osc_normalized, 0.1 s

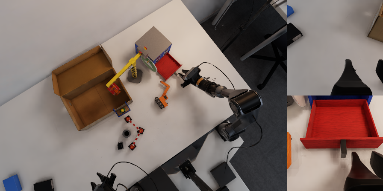R 398 -295 30, 78 14 -60, 18 -98 0, 22. L 190 373 208, 71 33 -62, 40 -91 -2, 40. Camera 270 65 1088, 13 -9 -99, -56 -83 0

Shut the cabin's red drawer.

[0.087, 0.018, 0.004, -0.002, -0.007, -0.004, 0.58, 0.000, 0.000, 0.000, 0.000, 0.000, 0.000, 0.19]
